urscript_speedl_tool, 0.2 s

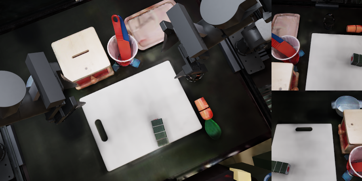R 92 492 166, -68 67 -31, -41 1 91, 73. L -145 498 84, 69 62 37, 47 0 -88, 49. Camera 735, 0 98 19, 100 0 0

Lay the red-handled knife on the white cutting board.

speedl(in_tool([0.000, 0.000, 0.000, 0.00, 0.00, 0.00]), a=5) # right
rq_move(5) # right
speedl(in_tool([0.079, -0.078, 0.207, 0.76, 0.46, -0.82]), a=5) # left
rq_move(90) # left
